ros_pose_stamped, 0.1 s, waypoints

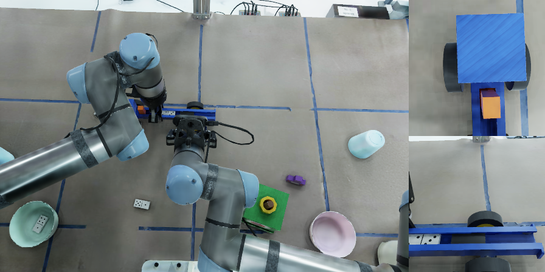R 498 9 45, 70 -2 -72, -3 -100 0, 68. L 549 118 43, 0 0 -100, 100 -2 0, 33. Camera 195 -22 807, 35 0 -94, 2 -100 1
right_pose: {position: {x: 0.4980, y: 0.0086, z: 0.0451}, orientation: {x: 0.926, y: -0.016, z: 0.377, w: 0.005}}
right_gripper: {position: 0.0678}
left_pose: {position: {x: 0.5493, y: 0.1179, z: 0.0432}, orientation: {x: -0.714, y: -0.700, z: 0.002, w: 0.002}}
left_gripper: {position: 0.0333}

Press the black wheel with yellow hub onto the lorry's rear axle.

right_pose: {position: {x: 0.4900, y: 0.0084, z: 0.0531}, orientation: {x: 0.927, y: -0.014, z: 0.376, w: 0.004}}
right_gripper: {position: 0.0672}
left_pose: {position: {x: 0.5493, y: 0.1181, z: 0.0431}, orientation: {x: -0.717, y: -0.698, z: 0.000, w: 0.002}}
left_gripper: {position: 0.0001}
